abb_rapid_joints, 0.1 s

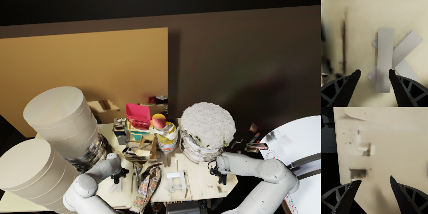R joints 44 -43 -85 -108 44 16 35, 340 -330 99, 0 0 -100, 100 -1 0, 50. L joints 150 44 -108 -89 33 -41 -19, 411 355 98, 2 1 -100, -6 100 1, 47. Camera -63 68 1275, 70 -4 -71, -9 -100 -3
T_ROB_R: MoveAbsJ [44.1,-43.3,-85.2,-107.6,44.3,15.9,35.4], vmax, fine, tool0;
T_ROB_R: g_MoveTo 50.2;
T_ROB_L: MoveAbsJ [149.7,43.7,-107.7,-89.3,33.1,-40.7,-18.6], vmax, fine, tool0;
T_ROB_L: g_MoveTo 47.4;

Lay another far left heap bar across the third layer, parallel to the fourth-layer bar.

T_ROB_R: g_MoveTo 50.5;
T_ROB_L: MoveAbsJ [151.3,42.3,-107.4,-85.8,36.7,-42.1,-15.1], vmax, fine, tool0;
T_ROB_L: g_MoveTo 48.4;
